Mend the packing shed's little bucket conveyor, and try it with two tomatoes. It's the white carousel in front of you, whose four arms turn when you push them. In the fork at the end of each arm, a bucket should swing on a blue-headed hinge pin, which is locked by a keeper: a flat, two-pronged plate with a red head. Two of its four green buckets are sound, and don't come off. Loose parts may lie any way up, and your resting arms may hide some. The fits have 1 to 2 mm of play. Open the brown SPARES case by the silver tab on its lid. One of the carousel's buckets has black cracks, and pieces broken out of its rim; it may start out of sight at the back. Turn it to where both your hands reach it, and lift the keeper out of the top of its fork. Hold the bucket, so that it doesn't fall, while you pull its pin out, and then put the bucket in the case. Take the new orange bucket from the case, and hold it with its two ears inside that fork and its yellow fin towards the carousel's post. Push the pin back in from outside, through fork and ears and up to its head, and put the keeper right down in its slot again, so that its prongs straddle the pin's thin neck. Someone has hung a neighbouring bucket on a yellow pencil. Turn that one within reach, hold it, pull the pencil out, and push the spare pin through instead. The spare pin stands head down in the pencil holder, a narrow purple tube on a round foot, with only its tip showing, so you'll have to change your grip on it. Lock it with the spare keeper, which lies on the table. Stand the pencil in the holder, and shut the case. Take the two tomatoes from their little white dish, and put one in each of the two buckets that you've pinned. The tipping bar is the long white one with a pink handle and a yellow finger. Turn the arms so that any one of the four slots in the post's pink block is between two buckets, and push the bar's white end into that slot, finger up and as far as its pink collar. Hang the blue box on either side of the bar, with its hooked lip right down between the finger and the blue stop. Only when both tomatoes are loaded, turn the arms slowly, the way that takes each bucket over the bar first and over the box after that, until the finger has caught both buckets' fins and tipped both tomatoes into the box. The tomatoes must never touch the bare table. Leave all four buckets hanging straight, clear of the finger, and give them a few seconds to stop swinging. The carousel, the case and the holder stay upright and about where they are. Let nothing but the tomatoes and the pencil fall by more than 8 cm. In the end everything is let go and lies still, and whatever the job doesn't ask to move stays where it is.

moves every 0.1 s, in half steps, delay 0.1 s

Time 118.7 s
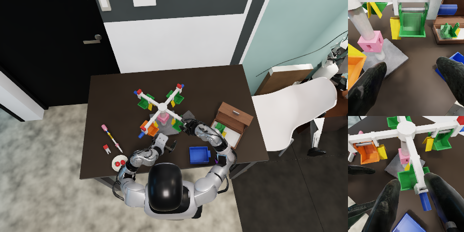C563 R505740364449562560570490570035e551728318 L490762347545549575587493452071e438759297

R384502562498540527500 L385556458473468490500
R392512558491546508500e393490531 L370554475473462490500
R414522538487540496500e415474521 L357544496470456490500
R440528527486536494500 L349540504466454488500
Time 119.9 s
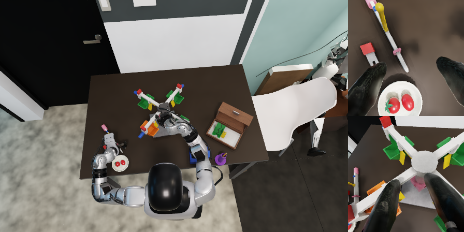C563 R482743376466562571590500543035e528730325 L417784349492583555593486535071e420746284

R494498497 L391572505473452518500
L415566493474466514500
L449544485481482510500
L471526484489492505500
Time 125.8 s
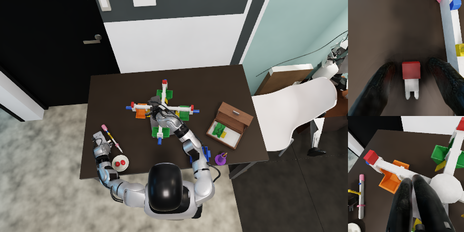C563 R471742384462561570588501547000e519720326 L398802353474588539582499558047e424745298

L503504500
L503502500
L501504499
hold
L501502499497500500460
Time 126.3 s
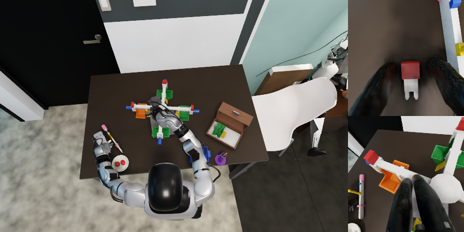C563 R471742384462561570588501547000e519720326 L399802353473588539582499558047e425745298

L500502497497500500460
L501504496497500500467
L500502497500500500478
L500502497500500500478
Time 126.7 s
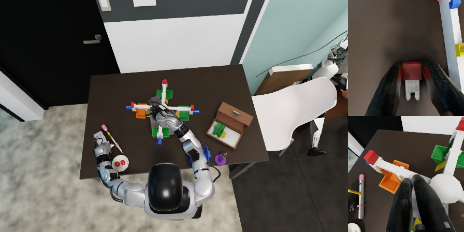C563 R471742384462561570588501547000e519720326 L399802353473588539582499558024e425745298

L501502499499500499478
R523496503501506501500 L500480497
R542490506500510503500 L500460497
R579484507503520506500 L507442502503508500490
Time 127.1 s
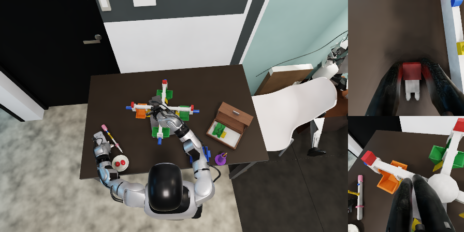C563 R473742385464560571589501545000e521721326 L399801352473589537582501557024e424744298

R603482503503528506500 L514436509508516500490
R624480502504540504500 L537422512520530500490
R630476502506546503500 L559406518530540502490
R634480504506548503500 L584384527548536506490
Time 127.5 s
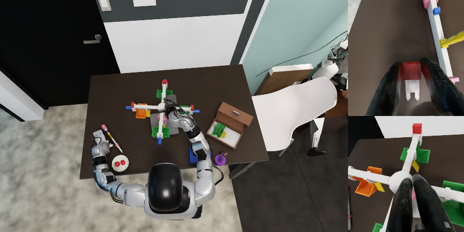C563 R496739387482558579598501522000e531727326 L402791351477586545589500545024e421744292

R640484504506550500500 L601368539561526508490
R640492504504542501500 L611360540573516510490
R640498504503536500500 L613356536578510511490
R643508504503530500500 L614362523579516513490
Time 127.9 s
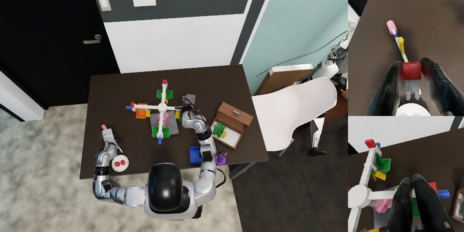C563 R521737389505556583600500494000e541730323 L420773357480565573595494531023e421748283

R637516504503528500500 L616366516578524511490
R637526504504534499500 L612374509575522511490
R637528507507540499500 L612378506573518510490
R638532508506542500500 L615384498568506510490
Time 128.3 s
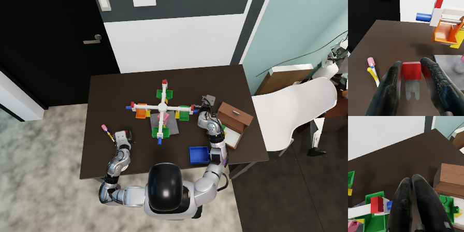C563 R542740389519555582597500478000e550731320 L438755360488533594598489516024e425755281

R643534510504540501500 L612384492565496510490
R643542510501532501500 L618394481561494511490
R643552510500522500500 L618410472558494514490
R631562509497518497500 L622436465553508515490
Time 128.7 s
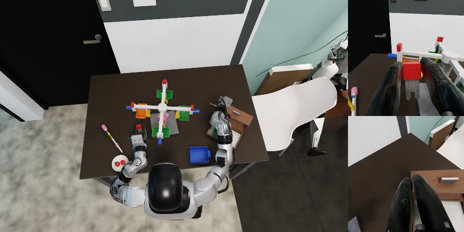C563 R566746391535553577591502458000e556731316 L459736360487495599599490512024e434761289

R622570508499516496500 L624458458549522516490
R592560503497514494500 L601480464537528512490
R572544500500514492500 L583490470527530508490
R540522498499508493500 L547504480516520502490
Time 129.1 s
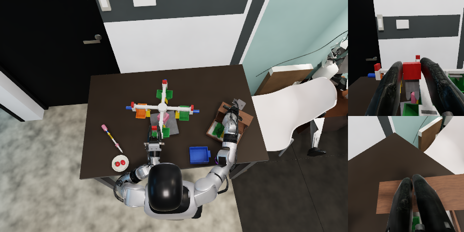C563 R584756393542554573587501450000e557729316 L478729355500471596600498500023e440763293

R518514499 L524516488508512500490
R506504500 L509514492504504499490
L504504496
L501496496
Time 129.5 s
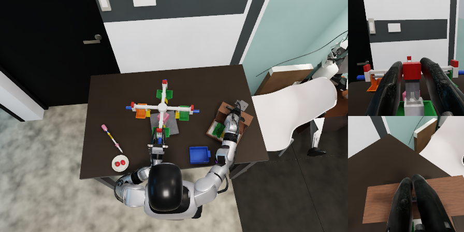C563 R588758392545553572585500447000e556728317 L482732353506467594600500493023e439763292

L501494496
L501494496
L501494496
L500494497
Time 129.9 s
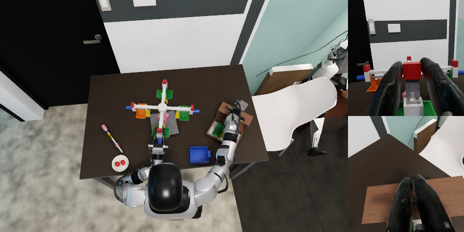C563 R588758393545553572585499448000e556728317 L482732353506466594600500493023e439763291

L500496497
hold
hold
hold
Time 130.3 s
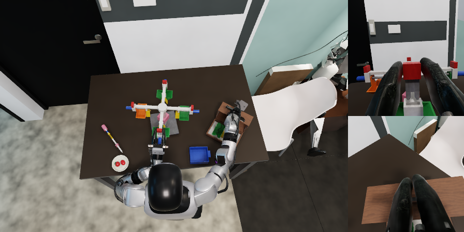C563 R588758393545553572585498448000e556728317 L482731353506466594600499493023e439763291

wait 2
L497500500500500497490
L497506500
L497512500
L499516501
L501520501
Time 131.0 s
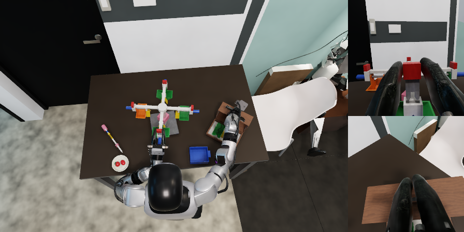C563 R588758393545553572585498448000e556728317 L482732352506465594600497493023e439763290

L501520501
L500520500
L500520500
L501520501
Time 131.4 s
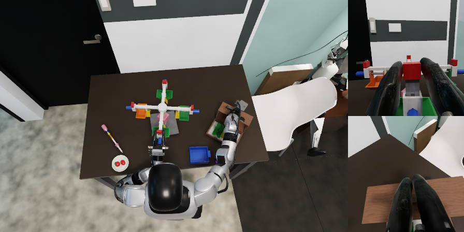C563 R588758393545553572585498448000e556728317 L482735352505465594600497493023e439764289

L501522501
L501522501
L500522500
L500520500
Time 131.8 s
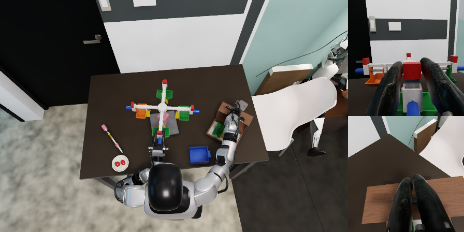C563 R588758393545553572585498448000e556728317 L482738352505465594600497493023e439764287

L500520500
L501514501
L501510501
L500506500
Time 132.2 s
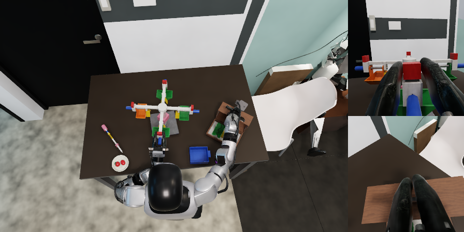C563 R588758393545553572585498448000e556728317 L482740352506465593600497493023e438764286

L500506500
L500506500
hold
hold
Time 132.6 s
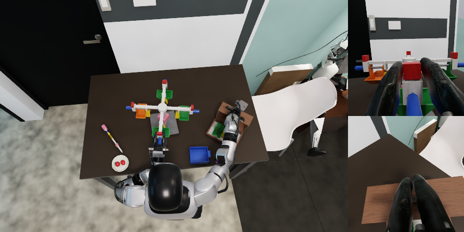C563 R588758393545553572585498448000e555728317 L482741352506465594600497493023e438764286

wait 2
R501512501 L500500500500500500522
R503524503501502501500 L499500499500500500522
R496524487494504506500 L500478500500500500518
R488514473490504507500 L500454500
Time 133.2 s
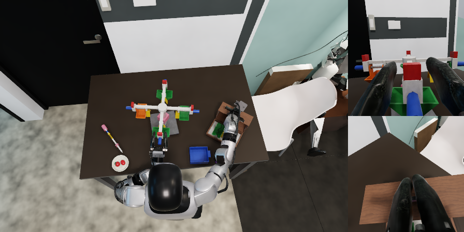C563 R588760393545553572585499448000e555729317 L482741352506465594600498493043e438764287

R472510457483500514500 L493446507496500501500
R463512447479498515500 L487454513493498504500
R460518441477498517500 L466464528481496512500
R456522440477498517500 L446470542471494519500
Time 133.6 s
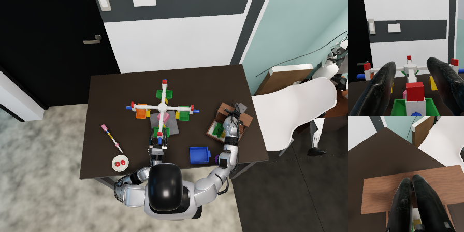C563 R585760387544559568584499446000e559732313 L481733354507467594600501493044e437762290

R456526440481504515500 L423486538463498522500
R456530440484510512500 L412504527461502521500
R456532440490520510500 L405524503459514518500
R457534441493524507500 L408534486456524512500
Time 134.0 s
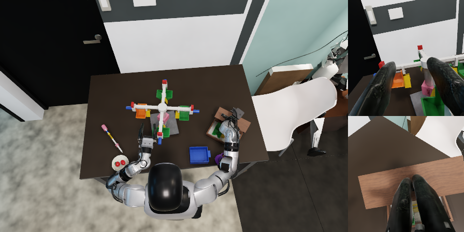C563 R578762377544566560581499441000e560738308 L467733359509489599599513493044e428754290

R463528447503530500500 L417546460452538508500
R471518453513532493500 L426546444452548502500
R474522456517534489500 L425552436459550501500e485442384
R478524457516536485500 L420552441470546504500e503468417
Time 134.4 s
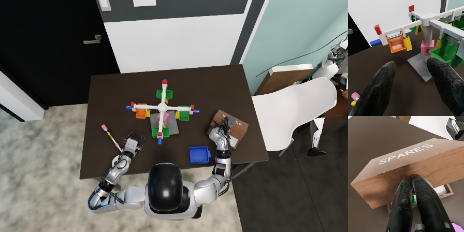C563 R571769368553566553571500429000e555750303 L454749349532527591593511464044e417742269

R479530461516530485500 L412566449479546515500
R482534464514524483500e450548465 L407582450481546524500
R485540467513514482500e454544458 L408600448474548534500
R486544471512508480500 L412614441463548542500
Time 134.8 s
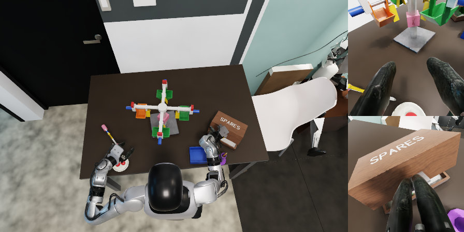C563 R566776361566558548558501419000e548758297 L441763338553545572578508438044e417737260

R493544476513504479500 L420614438453538540500
R489550480512502480500 L426610438450528535500
R489550486510500485500 L444586448459514523500
R492546489506500489500 L457566461469508516500
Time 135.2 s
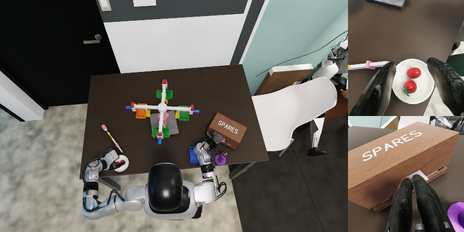C563 R565785357573547550556501417000e543763290 L428782327555572543559503420044e415735265

R493530493503500494500 L473534478483502508500
R497516494e486506491 L483510494493500504500
R497510494 L490498501
R499510493 L490492507
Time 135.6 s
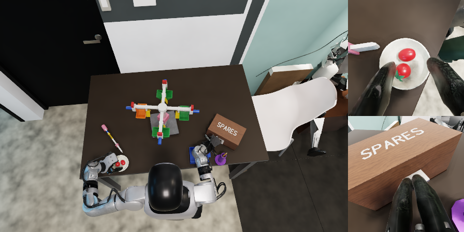C563 R564788357575543551556503417000e540764288 L425789323553578533556496418044e415736268

R499510493 L490492507
R499510493 L490492507
R499510493 L494492508
R499510493 L494494506
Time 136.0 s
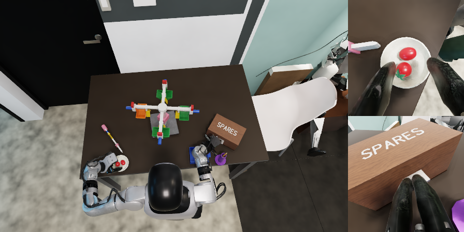C563 R564788357574542552556502417000e540764288 L424789323552579533557497418044e415736268

R499510496 L497496503
R499508496
R499508496
R499508496
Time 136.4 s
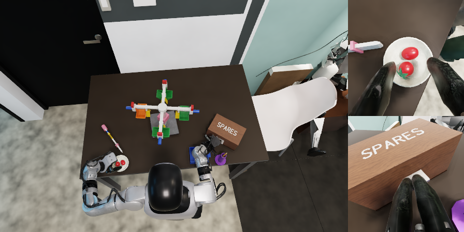C563 R564788357574542552556502417000e540765288 L424789323551579534557498418044e415735268

R499508496
R493496490 L501500499500492500500
R485484484 L501500499500484500500
R478474483 L503496500500478500500
R476466490 L504492504503478500500
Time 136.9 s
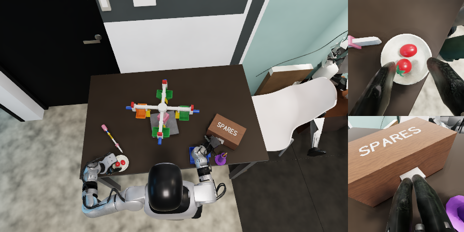C563 R563788355575544550556500417000e539765287 L424789322549580535561497421044e415735266

R484470498 L504492504504486499500
R491482503e490502498 L504492507504494499500
R497490506 L503496506
R503488506
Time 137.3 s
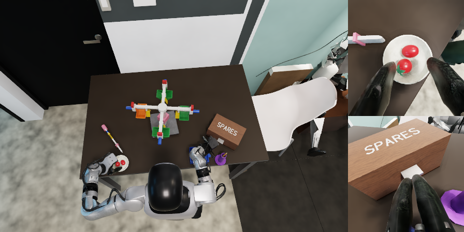C563 R560786353574545550556499417000e538765286 L424789322545580539567499426044e415733264

R504486507506500497500
R501486507506498497500
R500490506
R500490506
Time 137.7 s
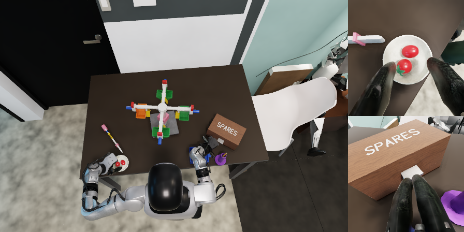C563 R560785353574544550556500417000e538765286 L424788322545580540567499426044e415733264

R500496503
hold
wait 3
L507510504
L513520510
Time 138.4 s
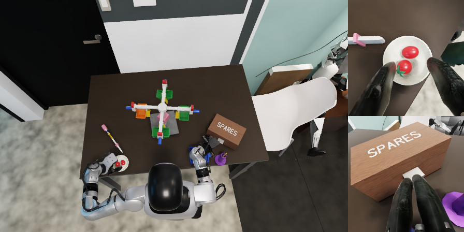C563 R560784354574543551557501418000e538765286 L424788323546579540567499426044e415734264

L518532513
L518540510496498501500
L514542506
L510538504494498503500
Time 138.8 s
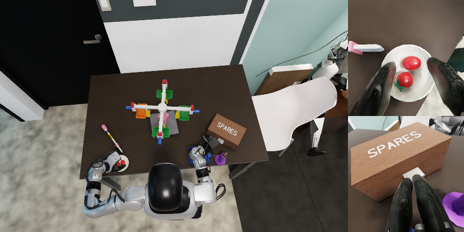C563 R560784354574543551557501418000e538765286 L428792327548577542568498427044e416737266

L503526500
L499516496
L496508496
L494504497
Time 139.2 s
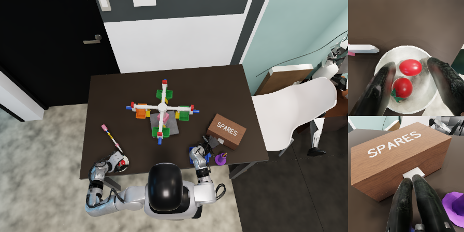C563 R560784354574543551557501418000e538765286 L430796327547578541569497427044e416740268

L496504496
L496504499
L496504499
L497502497
hold
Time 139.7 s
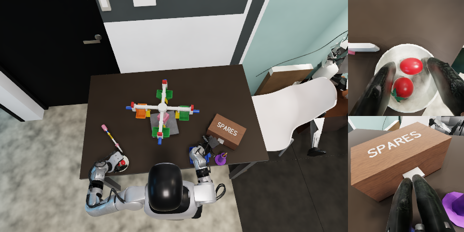C563 R560784354574543551557501418000e538765286 L429796327546579541568498427044e416740268

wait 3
L500500500500500500494
L500500500500500500494
L500500500500500500488
L500500500500500500488
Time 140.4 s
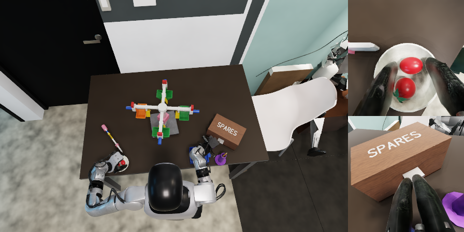C563 R560784354574543551557501418000e538765286 L429796327546579541569498427037e416740268

L500500500500500500488
L500500500500500500488
L500500500500500500494
L500500500500500500494
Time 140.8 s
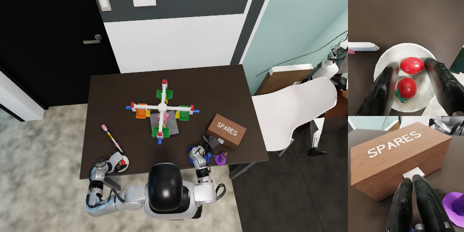C563 R560784354574543551557501418000e538765286 L429796327546579541569498427035e416739268

L500480500500500500494
L500458500500500500504
L503436506
L508424511507502496500
